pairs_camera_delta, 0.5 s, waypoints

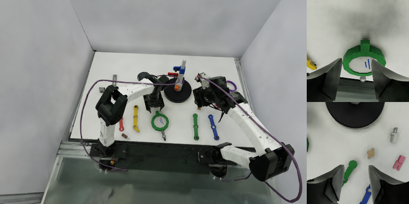R 254 -14 856, -27 -16 95, 88 -44 17, 45. L 8 47 958, -1 41 91, 97 -20 10, 52. Camera 930, 0 -47 -88

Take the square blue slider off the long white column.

R: position x=-32 y=-63 z=-11 rotation rx=+9.9 ry=+3.5 rz=+13.4 grip=+1 | L: position x=-77 y=-3 z=-33 rotation rx=+1.1 ry=+0.5 rz=+1.6 grip=+1
